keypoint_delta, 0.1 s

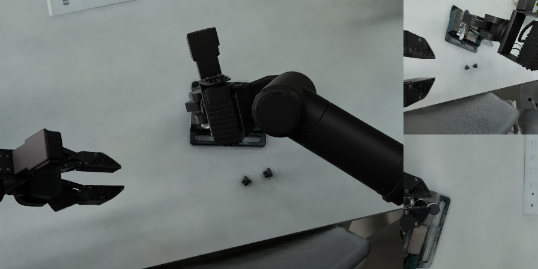R 11 1023 428, -13 87 47, 96 0 27, 15. L -142 899 230, 73 67 14, 19 0 -98, 31. Camera 1095, 0 95 32, 100 0 0

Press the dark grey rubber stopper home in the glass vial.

R500500500485500496515500504 L500500500501500496499500505
